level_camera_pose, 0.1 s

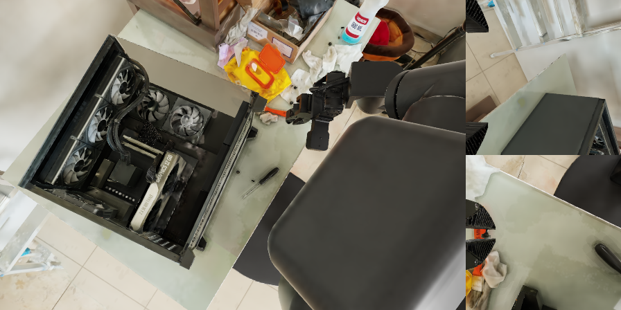R 191 837 285, -19 98 7, -98 -19 10, 12. L -352 632 -365, -37 58 72, 89 0 46, 105. Camera 897, 0 98 20, 100 0 0
R548709321481598507402481510012 L412658159463558572589500546105

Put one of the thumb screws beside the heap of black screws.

R540709311478597508404480484000
